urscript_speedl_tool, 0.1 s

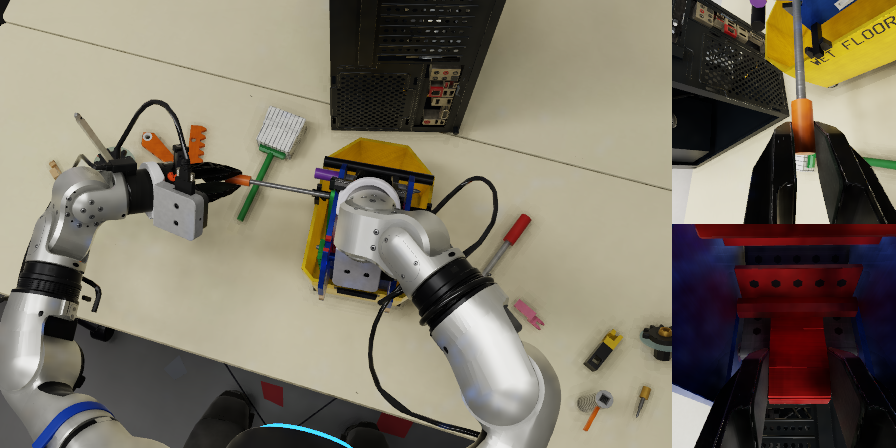R 44 751 298, 11 84 54, -98 1 19, 32. L -124 783 324, 84 44 31, -13 72 -68, 12. Camera 942, 0 95 32, 100 0 0

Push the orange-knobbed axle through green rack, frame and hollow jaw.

speedl(in_tool([0.000, 0.000, 0.000, 0.00, 0.00, 0.00]), a=5) # right
rq_move(255) # right
speedl(in_tool([0.003, -0.003, 0.002, 0.06, -0.03, 0.07]), a=5) # left
rq_move(255) # left
